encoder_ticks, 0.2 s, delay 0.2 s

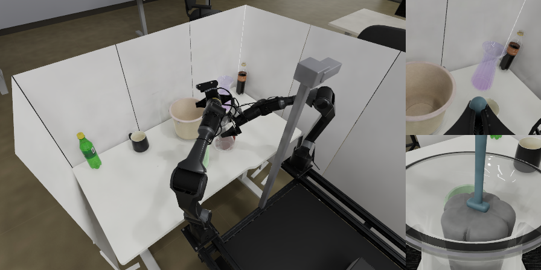R joints 29 82 -45 -90 -34 72, 267 -9 238, 31 84 -44, 93 -37 -6, 76. L joints -54 75 -80 30 36 -44, 298 23 428, 74 -54 -39, -49 -84 23, 2. Camera -351 527 1049, 57 -39 -72, -57 -82 0
2375,2976,1537,1026,1666,2872,76,1428,2898,1139,2392,2462,1543,2

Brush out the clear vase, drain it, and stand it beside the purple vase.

2374,2978,1532,1024,1663,2875,36,1429,2900,1171,2399,2453,1525,0
